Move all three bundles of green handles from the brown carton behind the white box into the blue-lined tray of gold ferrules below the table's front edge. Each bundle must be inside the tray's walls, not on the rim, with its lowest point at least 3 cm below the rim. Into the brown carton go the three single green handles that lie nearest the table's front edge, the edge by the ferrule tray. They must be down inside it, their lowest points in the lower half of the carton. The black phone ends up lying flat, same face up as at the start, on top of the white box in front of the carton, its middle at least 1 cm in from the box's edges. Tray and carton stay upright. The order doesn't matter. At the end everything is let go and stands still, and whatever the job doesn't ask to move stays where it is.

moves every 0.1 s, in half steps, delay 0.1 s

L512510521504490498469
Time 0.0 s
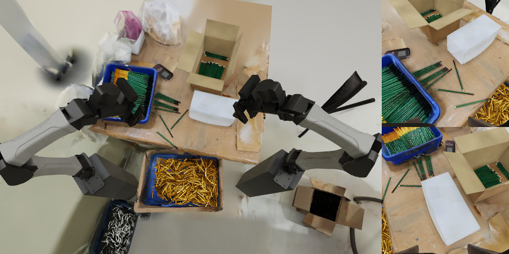C569 R552693346442568545560499580074 L449691341555568548564502424073

L521522543508480499469
L534546570509464500460
L536582587508452508474
L538608606508440512472
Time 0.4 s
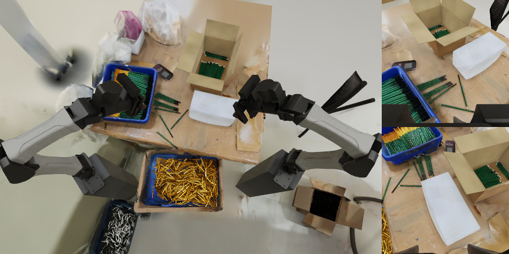C569 R552693346442568545560499580074 L456689352554558561573503432007

L534620616508432514492
L524628623511424515500
L521618626515422515500
L511598622521424513500
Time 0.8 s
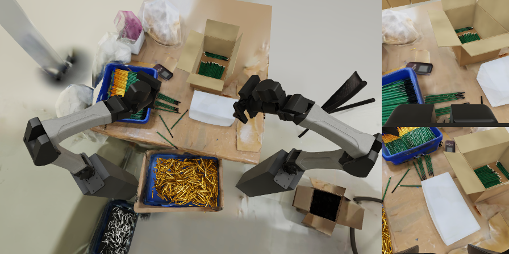C569 R552693346442568545560499580074 L465708371528555578591511460000

L504586617525426511500
L489584603523432512500
L479588595519434513500
L469590584515440515500
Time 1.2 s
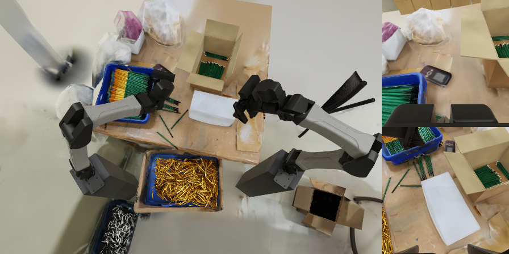C569 R552693346442568545560499580074 L469720389499546589598518492000

L461588581515442515500
L453578567513450514500
L456570553510458513500
L463552530505472511500
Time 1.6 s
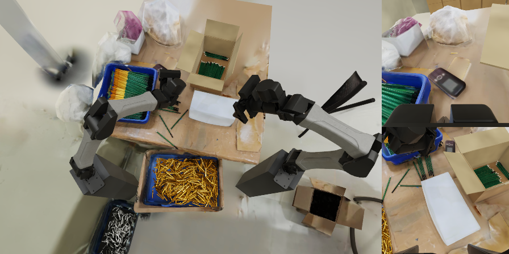C569 R552693346442568545560499580074 L467729400476539589596522517000

L474536516503482507500
L478530505500490509500
L482532504497492508500
L481538502495494509500
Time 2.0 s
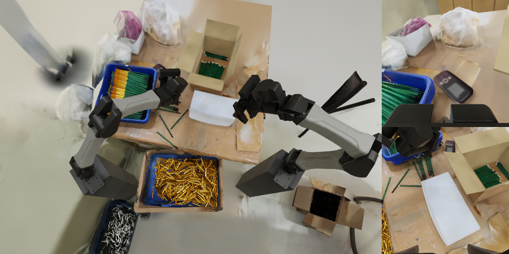C569 R552693346442568545560499580074 L466729402472536589595521522000

L483540501495494509500
L485538500495496509500
L487526501496498506500
L494510501
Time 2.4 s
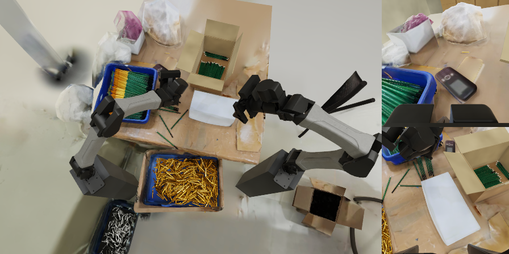C569 R552693346442568545560499580074 L464734402468536588594525524000

hold
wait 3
L516486502503504492500
L536474506505508487500
L528480525505504482500
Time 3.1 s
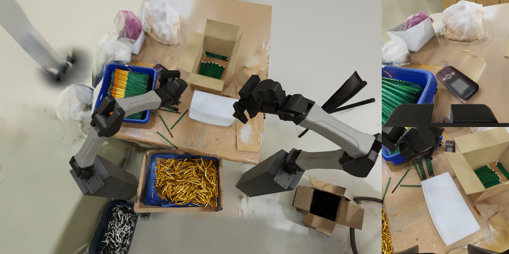C569 R552693346442568545560499580074 L464734402468536588594524524000

L519488542504502481500
L502506554501496482500
L484530557497492488500
L476548550494492492500
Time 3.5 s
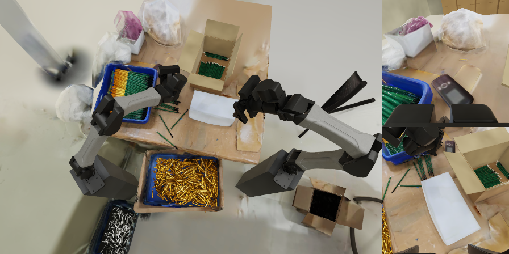C569 R552693346442568545560499580074 L464731410468536588595516528000

L480552539495494494500
L493550527496498495500
L503544521498500495500
L508538514499502494500
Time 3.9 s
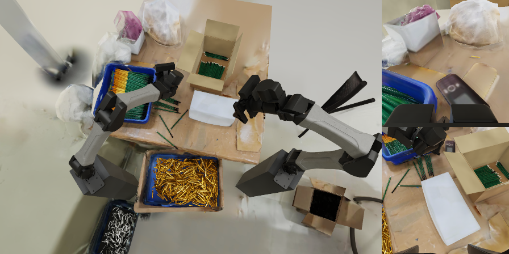C569 R552693346442568545560499580074 L459740414463538585593518532000

L512532512500502491500
L512530508501504493500
L511532506499504494500
L508538503
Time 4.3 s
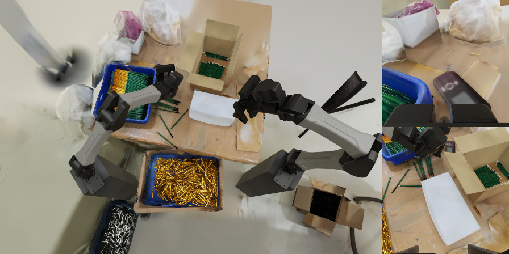C569 R552693346442568545560499580074 L460743416464537586593514533000

L504546498
L504542498496504500500
L501534497
L501526497
